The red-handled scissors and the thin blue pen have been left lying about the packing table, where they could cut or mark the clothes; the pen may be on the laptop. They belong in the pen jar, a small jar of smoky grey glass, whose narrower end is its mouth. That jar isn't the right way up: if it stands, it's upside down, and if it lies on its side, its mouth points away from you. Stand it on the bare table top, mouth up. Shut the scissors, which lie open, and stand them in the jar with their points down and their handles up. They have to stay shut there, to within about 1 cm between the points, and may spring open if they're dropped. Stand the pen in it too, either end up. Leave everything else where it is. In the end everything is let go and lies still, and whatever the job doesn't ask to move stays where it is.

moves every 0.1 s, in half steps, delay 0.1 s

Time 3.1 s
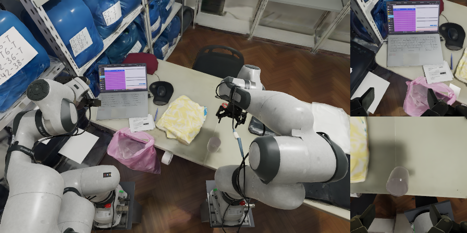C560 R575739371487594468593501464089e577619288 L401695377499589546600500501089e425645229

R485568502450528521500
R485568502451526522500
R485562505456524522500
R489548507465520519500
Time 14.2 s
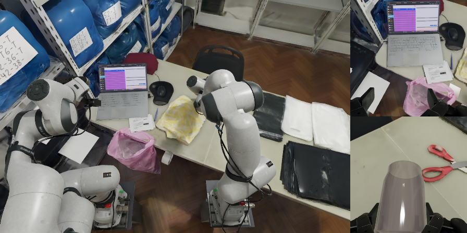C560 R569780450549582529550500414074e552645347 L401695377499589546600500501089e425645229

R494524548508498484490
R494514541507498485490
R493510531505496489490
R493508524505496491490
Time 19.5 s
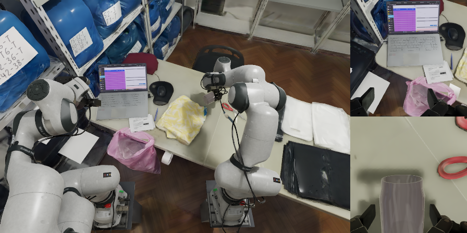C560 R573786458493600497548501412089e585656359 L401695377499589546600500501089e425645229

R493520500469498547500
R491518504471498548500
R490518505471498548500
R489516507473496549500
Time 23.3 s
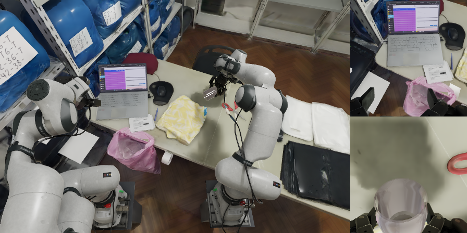C560 R571779463470594486548502412075e592665363 L401695377499589546600500501089e425645229

R497464489524508445490
R500470488524510445490
R501470491526510446490
R499472495526510446490
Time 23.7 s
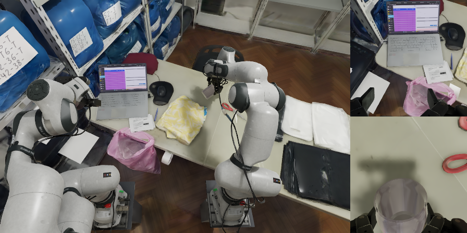C560 R570776464493600496545499411075e582655359 L401695377499589546600500501089e425645229

R495472497527508448490
R493474500527508448490
R489476503529506449490
R487478506527506451490
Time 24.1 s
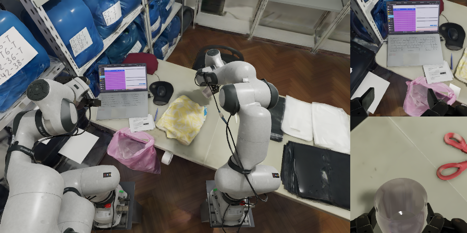C560 R571773464520598507541498409075e571650356 L401695377499589546600500501089e425645229

R484480507527504451490
R485484509526504450490
R484488511526504450490
R485494512524504449490
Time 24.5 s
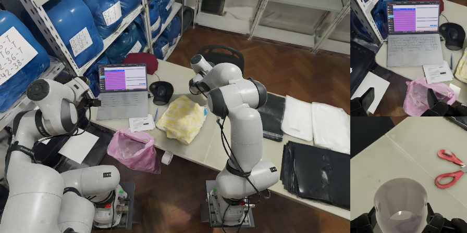C560 R570770465545588517538498407075e560650354 L401695377499589546600500501089e425645229

R483500516524504449490
R485508521522504448490
R482512529523502446490
R482524533521502450490
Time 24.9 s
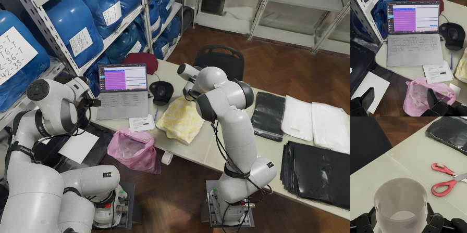C560 R570769464566572522534498406075e549654353 L401695377499589546600500501089e425645229

R481534535519500458490
R483538536517498464490
R486532534514496473490
R490528531510496483490
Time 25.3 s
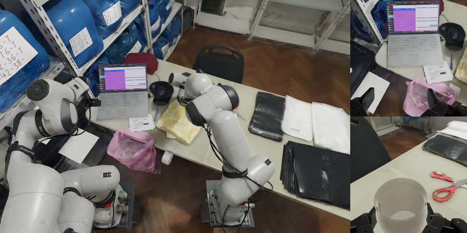C560 R569772465579556525531498405075e540663355 L401695377499589546600500501089e425645229

R491524527506496490490
R490520524506496494490
R487520520505496496490
R487524518505496496490
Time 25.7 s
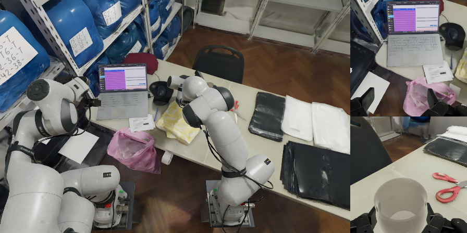C560 R569775467582552526530499405075e537668356 L401695377499589546600500501089e425645229

R486526515502496497490
R487524513502494497490
R487520513502494497490
R487516513504496498490
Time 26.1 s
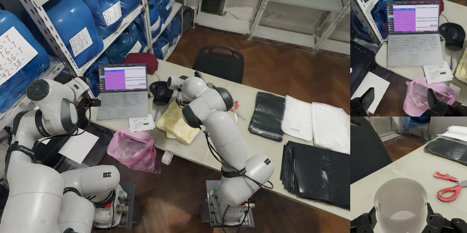C560 R569776467582551526531499405075e537670356 L401695377499589546600500501089e425645229

R487514513504496498490
R487514513504496498490
R487514513502494497490
R487514511
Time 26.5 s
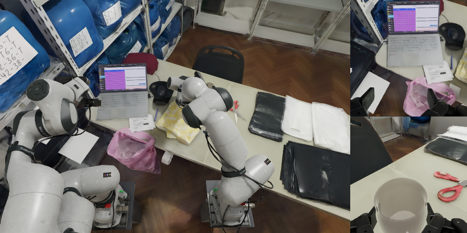C560 R569776468582550527531499405075e537670357 L401695377499589546600500501089e425645229

R489512507
R493508503
hold
hold
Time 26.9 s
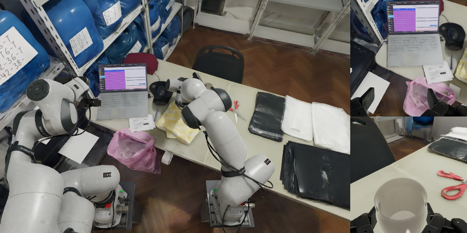C560 R567778469582549529533500406075e536672357 L401695377499589546600500501089e425645229

R503496499
hold
R499498497
R498498496
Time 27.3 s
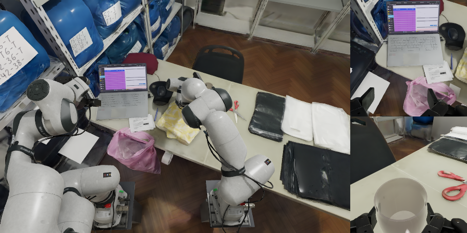C560 R567778469582549528533500406075e537672358 L401695377499589546600500501089e425645229

R498498496
R499498497
R499496497
R500496496
R500496496
R500496496
R500496496
R500498496
R500498496
R500500496
R500500496
R500500496
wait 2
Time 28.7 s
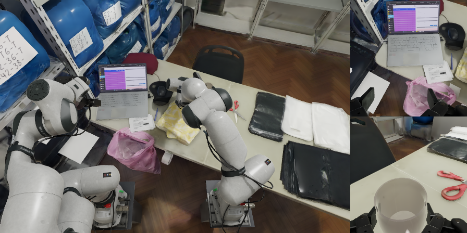C560 R567778469582550528533500405075e537672357 L401695377499589546600500501089e425645229

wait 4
R502504501
R502508501
R502510501
R501512503
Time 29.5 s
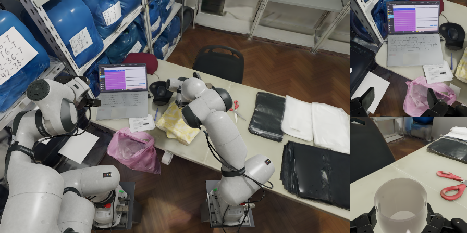C560 R567778468582550528533499406075e537671357 L401695377499589546600500501089e425645229

R500516504
R500518504
R499516506
R499516506
R498516508502500501514
R498514508502500501514
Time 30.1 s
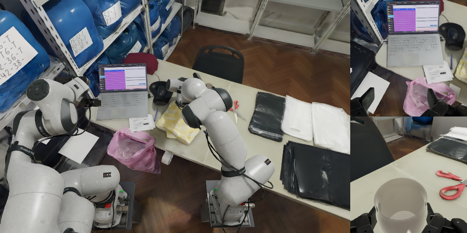C560 R568779468582550528533499405075e537671357 L401695377499589546600500501089e425645229

R498514508502500501514
R498514508502500501509
R498514508
R498514508
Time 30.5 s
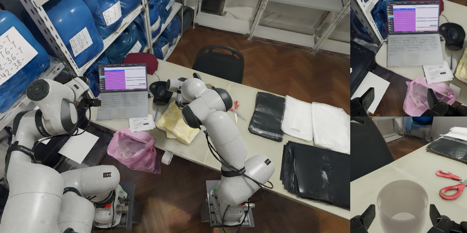C560 R568779468582550528533498406089e537672357 L401695377499589546600500501089e425645229

R498512508
R498508508
R499504506
R500502504
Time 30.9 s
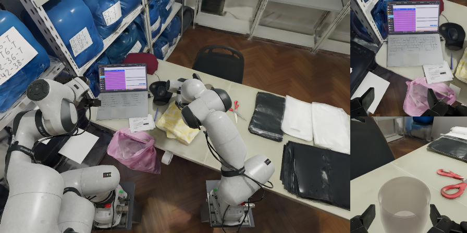C560 R567780469582549528533499406089e537673358 L401695377499589546600500501089e425645229

hold
R497484498
R491468495
R486452492
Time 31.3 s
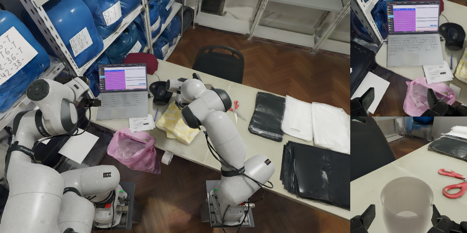C560 R567780470582549529533500406089e537673358 L401695377499589546600500501089e425645229

R482438487
R490416478498498503500
R501398468494492506500
R511402460491490504500
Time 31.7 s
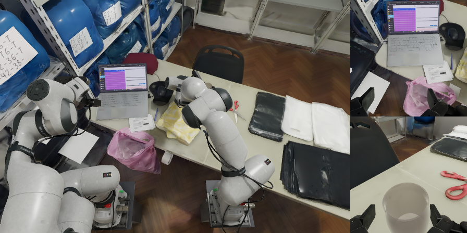C560 R565774471581550530534503406089e537670357 L401695377499589546600500501089e425645229

R529412445487478511500
R541426433484466518500
R549450424481462519500 L517520515496500500500
R550466414480462521500 L534540528488502500500
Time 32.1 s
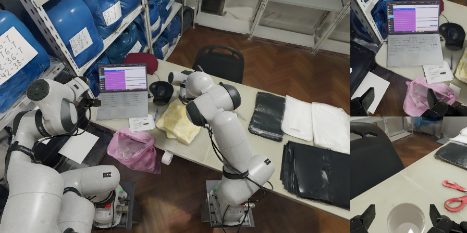C560 R568762470573556538544503410089e543655351 L401695377499589546600500501089e425644230

R544478412479464520500 L551558543484502500500
R528486423483472513500 L545548542487502499500
R523492427483474513500 L550552549485502498500
R520494433483470513500 L552550553485502498500
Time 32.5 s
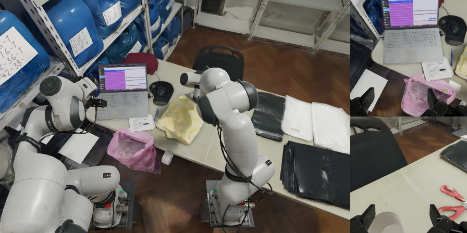C560 R575760464563564544556502417089e551644345 L406703381499592539600502499089e424639236

R525496433483466513500 L561554558483502497500
R524494442485474509500 L548540548488500497500
R528494440485474509500 L549544551486500496500
R523496439484472511500 L552548553486500496500
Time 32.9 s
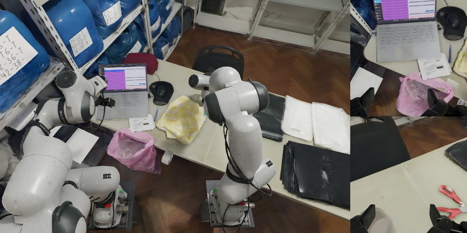C560 R578760461554570547564502423089e556639342 L412710386499594533600502498089e422632245

R525500436481468512500 L561556558483500497500
R521498443485474509500 L550544549488500497500
R524500442486474508500 L550548552486500496460
R522502441483470508500 L554550554486500496460
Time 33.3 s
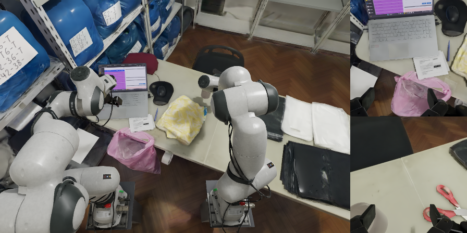C560 R582761457544575548573502431089e562636340 L419717391499596526600502496088e422625257

R522506436482466510500 L559558557483502497461
R517502445486474508500 L549544546488500497472
R521502443484474507500 L551548550486500496482
R519504441484472507500 L552552553486500496491
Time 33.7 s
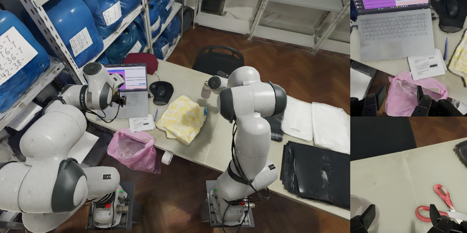C560 R587763453534581549581501442089e568635340 L426725397499598518600502495048e421621272

R520508437480468509500 L558558559485500498500
R510504445483476508500 L545546549489500498500
R511506443483474508500 L546552551487500499500
R509506442483472508500 L547554554486502501500
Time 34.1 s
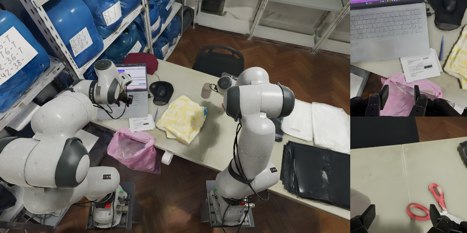C560 R592765449525585546587500452089e574634339 L433733402501599511600500494048e421619286

R512510437480468509500 L552560557485502502500
R508504444485476505500 L539546547487502502500
R512504442485474505500 L541552548486502503500
R512508442484472504500 L542554549485502502500
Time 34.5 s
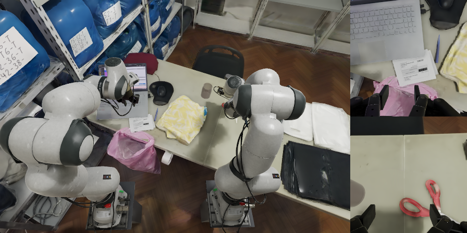C560 R596768446518589542592500461089e581633338 L439740408501600505600499493048e421619299

R512512437480466506500 L548560553482502503500
R511508443485474502500 L539546540485500502500
R516510439481474500500 L539550543484500504500
R515516437479472499500 L539554543482500506500
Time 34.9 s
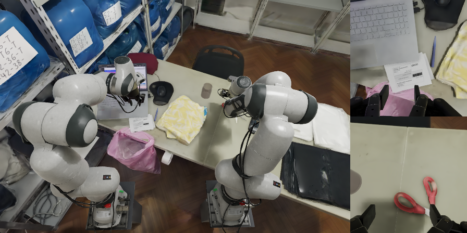C560 R600770442509592539596502473089e591633336 L446749414501600499600499492048e420623314

R515522434476468502500 L545558549481502505500
R508518444481474500500 L534544540484502504500
R513524445479474499500 L537550544484502504500
R511532443477470500500 L538554545482502506500
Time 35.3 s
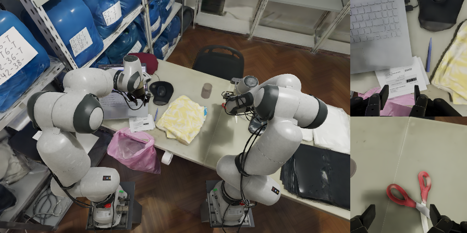C560 R604771438505594533599501483089e596633333 L452755418501600492600499491048e421627325

R513536440474466500500 L544560550481502505500
R508528453479474499500 L534546540485502505500
R512530458479474499500 L534552544485502505500
R512534458479472499500 L533556546484502507500
